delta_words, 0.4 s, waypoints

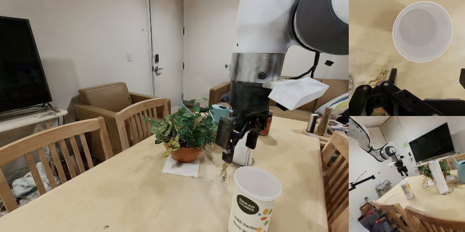R 147 222 324, 0 100 0, -81 0 -59, 87. Camera 443, 0 36 93, 100 1 0

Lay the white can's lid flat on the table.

R right 4 down 54 away 1 tipaway 0 open 1
